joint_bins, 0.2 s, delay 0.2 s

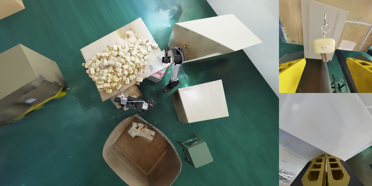R joints -33 129 59 -21 0 13, 268 -359 17, -1 1 -100, -73 -68 0, 0. L joints 37 105 40 -28 0 35, 185 321 80, -4 -3 -100, 4 -100 3, 94. Camera 56 230 1439, 8 -7 -99, -64 -77 0

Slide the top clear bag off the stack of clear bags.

128 128 128 128 128 128 0 128 127 128 127 128 128 255
